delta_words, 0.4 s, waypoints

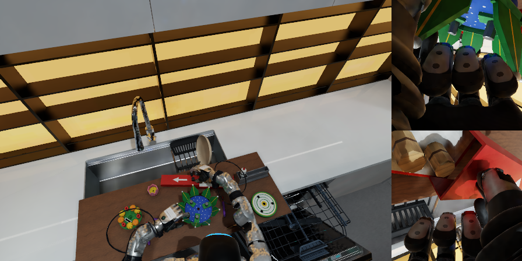R -18 963 463, -64 72 -28, 55 16 -82, 24, tips 13 -88 144, 10 -123 142, 12 -90 92, 28 -90 92, 44 -95 87. L -54 912 244, 59 81 -1, 62 -44 65, 25, tips -7 94 135, -9 131 134, 0 97 84, 14 99 85, 28 102 82. Camera 1038, -1 78 63, 100 1 0

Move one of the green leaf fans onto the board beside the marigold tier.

R right 2 up 26 away 2 tipaway 1 ccw 1 tipleft 1 open 4t500499500i500501500 L down 2 near 1 tipleft 1 close 16t502506497i501493497
